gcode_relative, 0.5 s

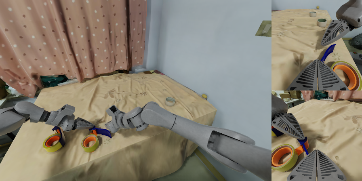R 520 217 74, 45 59 -67, 79 -61 0, 0. L 513 311 73, 29 -69 -66, -92 -39 0, 0. Base. Camera 48 25 645, 84 0 -55, 0 -100 -1

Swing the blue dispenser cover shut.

T1 G91 G1 X-13.5 Y-2.4 Z-10.8 A0.3 B-0.4 C-0.3 S0.0
T2 G91 G1 X-0.2 Y0.2 Z0.0
